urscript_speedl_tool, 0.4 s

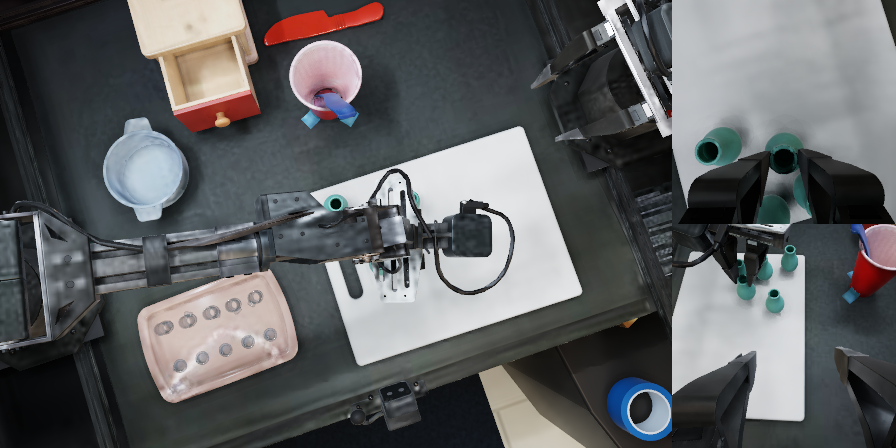R 244 534 178, -70 65 -29, -39 -1 92, 61. L 102 679 36, 35 94 1, 3 -1 -100, 22. Camera 753, 0 100 9, 100 0 0

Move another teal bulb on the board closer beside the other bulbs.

speedl(in_tool([0.000, 0.000, 0.000, 0.00, 0.00, 0.00]), a=5) # right
rq_move(0) # right
speedl(in_tool([-0.016, -0.010, 0.020, 0.00, 0.00, 0.00]), a=5) # left
rq_move(198) # left
